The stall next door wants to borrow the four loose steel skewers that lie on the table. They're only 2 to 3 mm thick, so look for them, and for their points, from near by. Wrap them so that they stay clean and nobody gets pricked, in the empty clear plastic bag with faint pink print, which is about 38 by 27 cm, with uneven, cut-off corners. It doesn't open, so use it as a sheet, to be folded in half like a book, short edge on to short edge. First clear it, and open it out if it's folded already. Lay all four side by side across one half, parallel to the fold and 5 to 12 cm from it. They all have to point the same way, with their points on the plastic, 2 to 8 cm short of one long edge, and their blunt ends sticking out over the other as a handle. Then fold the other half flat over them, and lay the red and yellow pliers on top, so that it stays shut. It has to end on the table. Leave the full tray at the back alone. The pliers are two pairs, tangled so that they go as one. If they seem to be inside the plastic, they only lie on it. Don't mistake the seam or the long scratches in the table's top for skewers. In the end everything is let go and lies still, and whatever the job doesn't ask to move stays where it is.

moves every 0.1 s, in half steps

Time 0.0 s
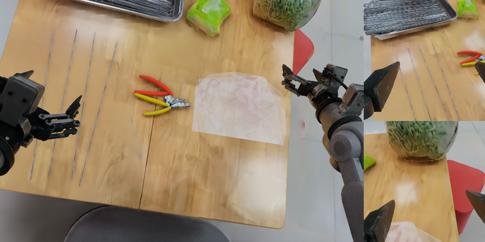C569 R625686345502559581600500498088e640638194 L482649305534558574591500459088e467609159

R494500500498492498500
R486500501496484496500
R478498505492470492491
R468500506489458489491e599450548
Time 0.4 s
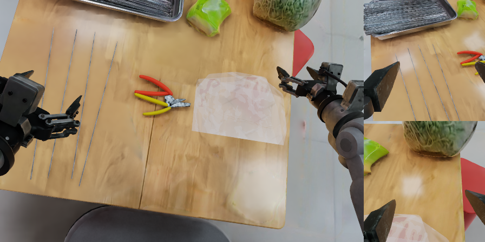C569 R620686345490563577599498515084e648634198 L482649305534558574591500459088e467609159

R464498508491446480483e618428569
R456500506491436476487
R456502508493434474482
R459502512496434472488
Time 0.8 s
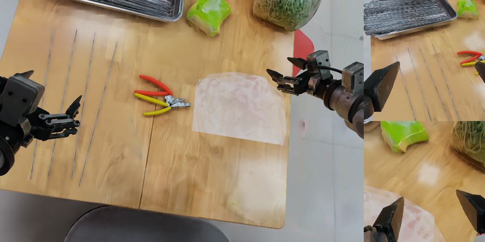C569 R609686345467571563580486558065e667621214 L482649305534558574591500459088e467609159

R457512512502434472483
R457522512507434474488e523454591
R456536508509434475483e507468584
R459542510511434475488
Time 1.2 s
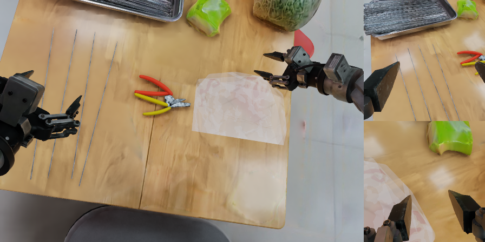C569 R600690346454575549545472585049e671613229 L482649305534558574591500459088e467609159

R463548510511446481487
R469548510511456487492
R482546503506472492494
R490542505502486496500
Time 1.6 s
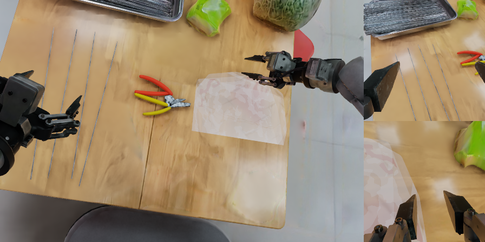C569 R593700348447576537510462592036e667613240 L482649305534558574591500459088e467609159

R496530502502494498500
R500522500
R500510500
R500506498
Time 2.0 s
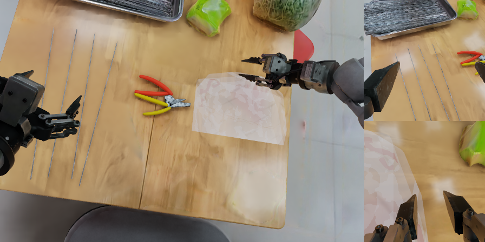C569 R592703348447576537509461592035e665614241 L482649305534558574591500459088e467609159

hold
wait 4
R500508500
R500514500
R500514498
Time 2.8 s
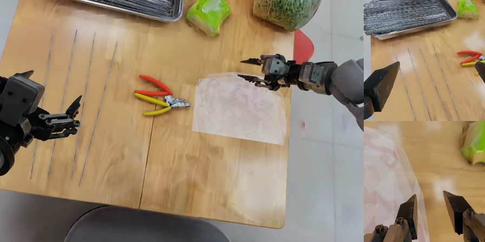C569 R593705348447576537509461592035e664615241 L482649305534558574591500459088e467609159

R500512500
R502512500
R502508500
R500510498
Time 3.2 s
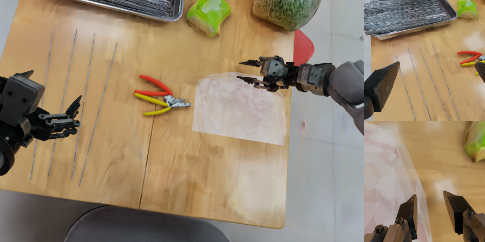C569 R593707348447577537509461592035e664615241 L482649305534558574591500459088e467609159

R500510500
R500510498
R502508500
R500506500500500500465
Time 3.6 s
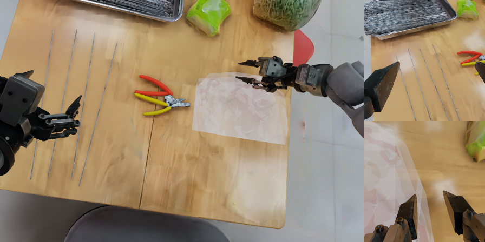C569 R592708348447576537509461592030e663616242 L482649305534558574591500459088e467609159

R502504498498502498465
R502502498498502498476
R498498500500500500493
R498498500500498500493
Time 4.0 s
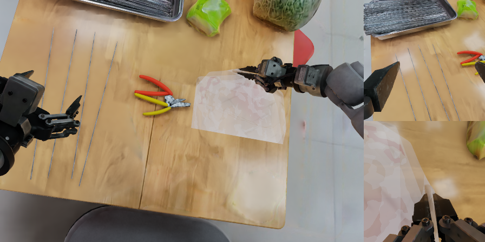C569 R593709348448577537509462592008e663616242 L482649305534558574591500459088e467609159

R500498500500500500493
hold
hold
hold
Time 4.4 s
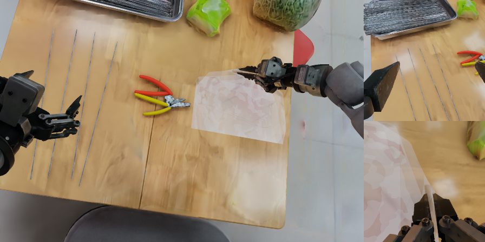C569 R593709348448577537509462592008e663616242 L482649305534558574591500459088e467609159

hold
hold
hold
hold
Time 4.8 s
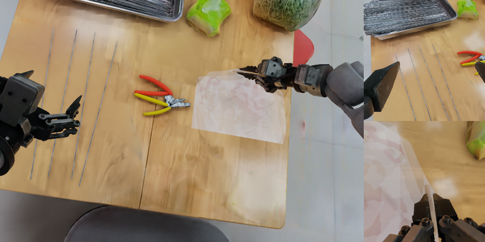C569 R593709348448577537509462592008e663616242 L482649305534558574591500459088e467609159

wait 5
R500498506
R501498512
R501482524
R502468532
R504458540
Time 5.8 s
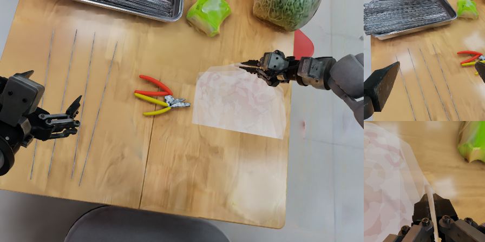C569 R593705352448577537509462592008e662615244 L482649305534558574591500459088e467609159

R504458542
R502452534
R502444528
R499434510
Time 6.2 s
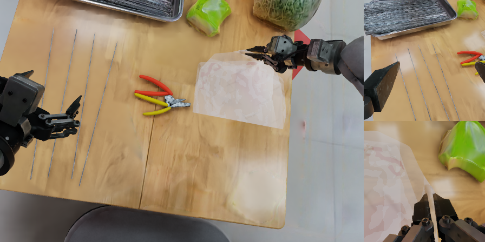C569 R594695357448577537509462592008e663612247 L482649305534558574591500459088e467609159

R500428498
R497426476
R494424460
R491428444
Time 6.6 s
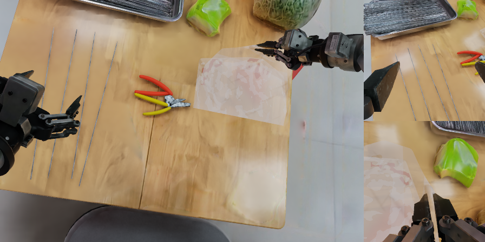C569 R593681351448577537510462592008e670607242 L482649305534558574591500459088e467609159

R490434436
R492442428502496502492
R492446424
R494460426504498500492
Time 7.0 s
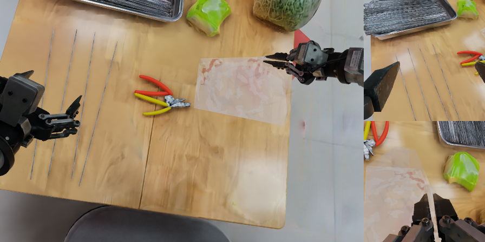C569 R592669338447576538509461592008e678601232 L482649305534558574591500459088e467609159

R490468428506498500492
R491480440
R493484444506498500492
R495486442512500499492
